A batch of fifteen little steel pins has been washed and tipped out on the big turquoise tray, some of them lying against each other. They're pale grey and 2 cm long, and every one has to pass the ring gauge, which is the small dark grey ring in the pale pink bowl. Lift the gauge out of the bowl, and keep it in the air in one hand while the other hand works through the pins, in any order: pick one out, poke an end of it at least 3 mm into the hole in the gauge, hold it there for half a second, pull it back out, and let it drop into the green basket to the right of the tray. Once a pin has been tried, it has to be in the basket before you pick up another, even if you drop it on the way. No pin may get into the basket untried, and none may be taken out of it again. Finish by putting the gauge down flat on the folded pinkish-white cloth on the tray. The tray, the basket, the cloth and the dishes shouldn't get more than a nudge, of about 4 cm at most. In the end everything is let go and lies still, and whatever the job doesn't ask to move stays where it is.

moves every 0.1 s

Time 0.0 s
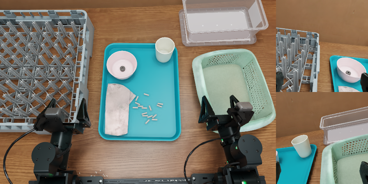C569 R559673314488510599597522510093 L444669311505505600599487496093

L507499514490502503495
L515497528479503507495
L523493545467505511490
L526480555466507514492
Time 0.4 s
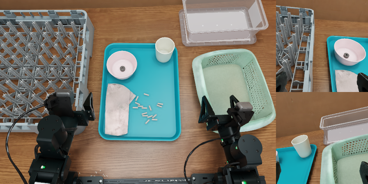C569 R559673314488510599597522510093 L450674320510539591599491493083

L528484563463508515487
L531491565463510514490
L534503567463510512486
L537513569463510510490
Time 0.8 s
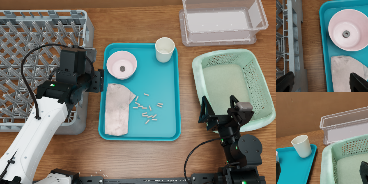C569 R559673314488510599597522510093 L460679339508585553599499486065

L538527568464508509485
L540537567465507508489
L537537559470505506489
L533534554475504504493
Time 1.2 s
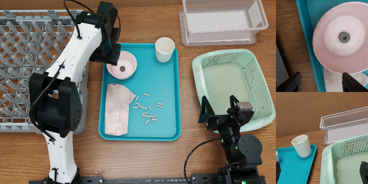C569 R559673314488510599597522510093 L470694357499600504598502479048

L523518536488503500500
L516507524501502497500
L510494509504501497500
L508489506504501497500
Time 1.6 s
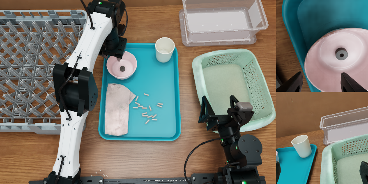C569 R559673314488510599597522510093 L472699363498600496598501478046

L508491505503501498500
L508491505503501498500
L507495503502501498500
L504501500
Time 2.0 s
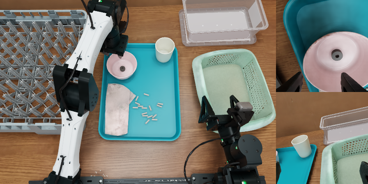C569 R559673314488510599597522510093 L474696364500600500597500478046

L501502499
hold
L500502500
L499502500
L499502500
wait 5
L503508496
L508514492
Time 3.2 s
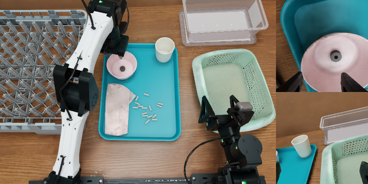C569 R559673314488510599597522510093 L475697364500600500597500478046

L513520484
L517514481
L515507486503499499500
L510504492505498499500
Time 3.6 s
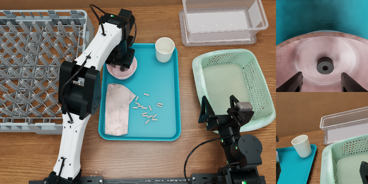C569 R559673314488510599597522510093 L479711359499600496597500475046

L504505497504497499500
L501505498503497499500
L501500500503498499500
L500498499503498499500
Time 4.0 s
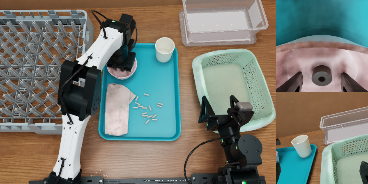C569 R559673314488510599597522510093 L480715358499600497597500475046

L500498499502498500500
L500498499
L500498499
L500498499
L500498499
L500498499
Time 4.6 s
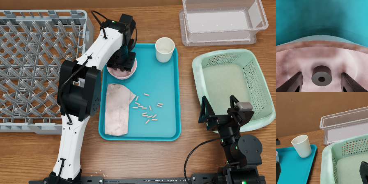C569 R559673314488510599597522510093 L480715359500600498597500476046

L500498499
L500498499
L500498499
L500498499
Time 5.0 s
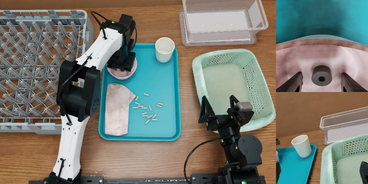C569 R559673314488510599597522510093 L480715358500600498597500477046

L501498499
L501498499
L500498499
L500498499500501500460
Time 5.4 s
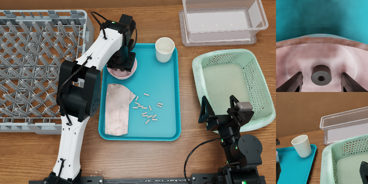C569 R559673314488510599597522510093 L480715358500600498597500478035

L500498500500501500460
L498499501501500500477
L498498502501500500480
L498498501500500500480
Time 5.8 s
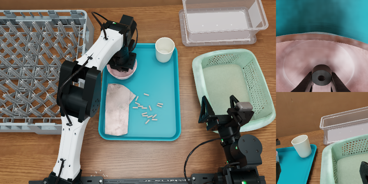C569 R559673314488510599597522510093 L481715358500600498597500477021

L498498502500500500480
R490497509491498495491 L498494503502500500490
R481495518482495489491 L499490505503500499490
R470485529474491482482 L499483505504500499490
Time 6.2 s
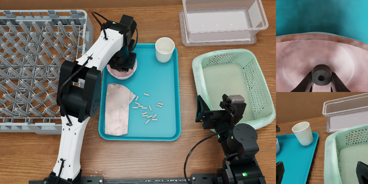C569 R554677317483529594598518512081 L481715358500600499597499477021

R466474535474489477486 L500475507506500498490
R461478536474484474480 L499464505504500499490
R459483535476480473486 L498458502501500500490
R457492531480475472482 L494453501500504499490
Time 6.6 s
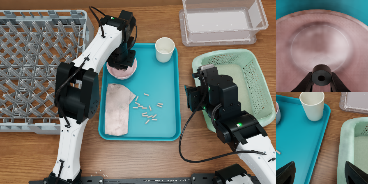C569 R540676326480569569596499528055 L480706356500600497597500477021

R454497528483470472488 L492450503501508497490
R452508522485465473485 L482452495500517495490
R451516519486461474489 L474453493501524491490
R450523514487457476485 L466453489501530489490
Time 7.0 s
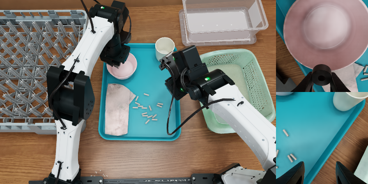C569 R526684332484590542577485562034 L474693353501600493592497462021

R448526512487454478490 L464457483499533487490
R454533509486457483490 L471467480498532488490
R460540507485462487494 L477475483498530488490
R475536503487474492500 L489486489499522491490
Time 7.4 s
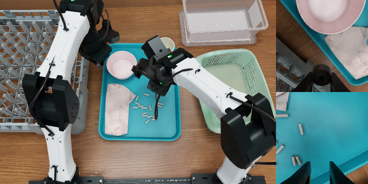C569 R514698334493598517543488590022 L463682347507599489578488439021

R484529501491484495500 L497492495500514493490
R489512501496491499500 L502496498500507495490
R490501502499495501500 L503496498500504496490
R491496502500497502500 L502497498500502496490
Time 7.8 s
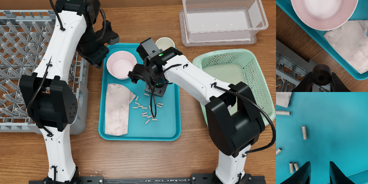C569 R513704334496599511535491593022 L462681346509599489572486432021

R491496502500497502500 L502497498500501497490
R491496502500498502500 L501497498
R491496502500498502500 L500497499
R492497501 L499498500
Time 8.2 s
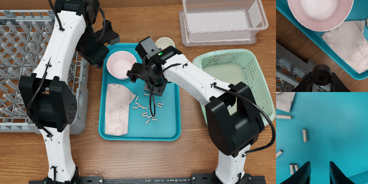C569 R511703335494599512534491594022 L463681346511599489571484431021

R496500500
hold
hold
hold
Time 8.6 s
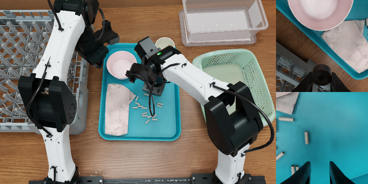C569 R510703334494599511533492594022 L463681346511599489571484431021

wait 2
R497504498499500500500
R494508497498499499500
R489514495497499498500
R486518494496499498500
R491519494495500497500
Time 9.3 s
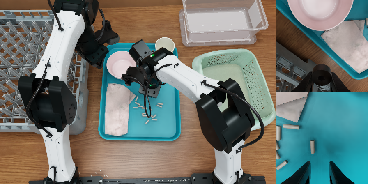C569 R507708333496600507530495595022 L463681346511599489571484431021

R496519494495501497500
R500516496496502497500
R501513497497502498500
R501510498498502498500
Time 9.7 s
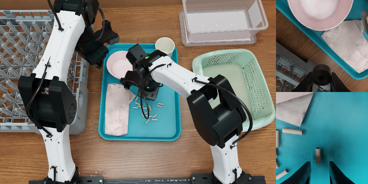C569 R507713331499600502529498596022 L463681346511599489571484431021

R502509498498502499500
R502509498498503499500
R502510498498503498500
R502509497498502498500
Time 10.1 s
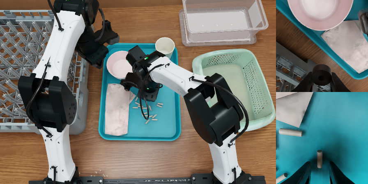C569 R507716331500600500529500596022 L463681346511599489571484431021

R502508498
R502507498
R502507498
R502507497498502498500
R502507497498502498500
R502507498
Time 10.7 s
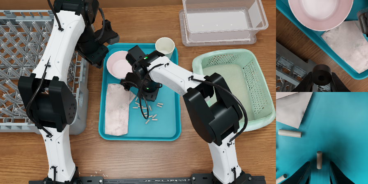C569 R507716331500600500529500596022 L463680346511599489571484431021

R502507498
R502507497
R503507497
R503507497
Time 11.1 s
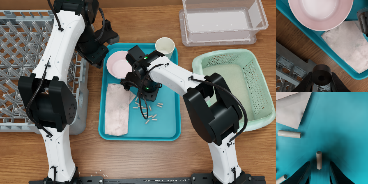C569 R507716331500600500531500595021 L463680346511599489571484431021

R503506496
R503506496
R503506497
R503506497
R503506497499500499478
R503506497499500499478
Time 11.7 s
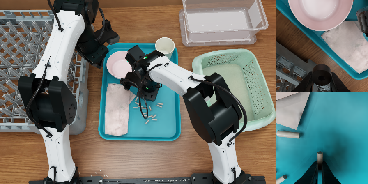C569 R507716331501600500531500595004 L463680346511599489571484431021

R503506495498500499495
R503506495
R503506495
R503506495
R502499497500500500496
R501492499502500501496
R499484501504500503496
R498477503505500504496
R496464503508501507496
R493450504511503510496
R482445509520507522496
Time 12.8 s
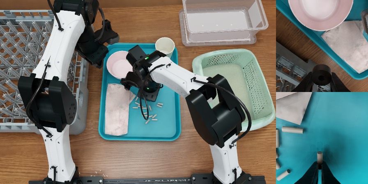C569 R506712332497600505533497594004 L463680346511599489571484431021

R472445513528511532496
R472453507528513537496
R474461502524514538496
R476467500521513540496
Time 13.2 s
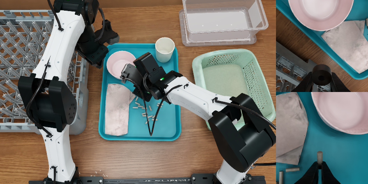C569 R495703338461583541549481585004 L463680346511599489571484431021

R477469499519513541496
R477469499518511542496
R476469500516509543496
R468476506514507541496
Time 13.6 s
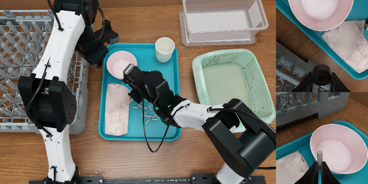C569 R484693341434539565565486575004 L463680346511599489571484431021

R463492509509505537496
R460503514502503522496
R458499522499503512496
R466472525503504509496
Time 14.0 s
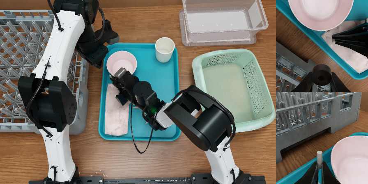C569 R470700343427524565566499575004 L463680346511599489571484431021

R477460518505504508496
R491466511504504505496
R497470509504504504496
R499470509505504505496
